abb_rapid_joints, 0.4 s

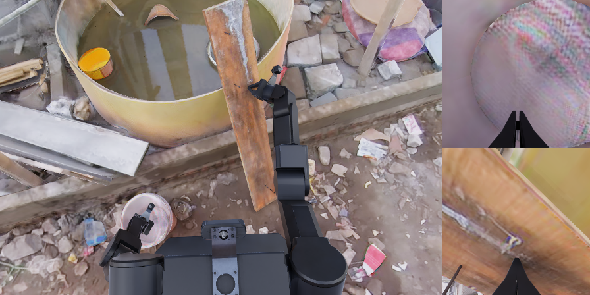R joints -53 3 -1 -49 -52 -4 62, 700 -125 629, 60 64 -48, 7 -64 -77, 0. L joints 12 -24 -33 27 9 -13 -19, 279 392 115, 21 10 -97, -47 -86 -19, 3. Camera -8 3 1603, 42 0 -91, -3 -100 -1
T_ROB_R: MoveAbsJ [-52.5,3.3,-0.6,-49.2,-52.1,-3.7,62.3], vmax, fine, tool0;
T_ROB_R: g_MoveTo 0.0;
T_ROB_L: MoveAbsJ [12.2,-23.6,-33.1,27.1,8.8,-12.7,-18.5], vmax, fine, tool0;
T_ROB_L: g_MoveTo 3.2;

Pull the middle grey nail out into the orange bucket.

T_ROB_R: MoveAbsJ [-52.9,3.1,-0.4,-47.9,-52.1,-3.6,62.2], vmax, fine, tool0;
T_ROB_L: MoveAbsJ [14.0,-22.0,-34.1,22.2,7.8,-12.8,-16.4], vmax, fine, tool0;
T_ROB_L: g_MoveTo 24.5;
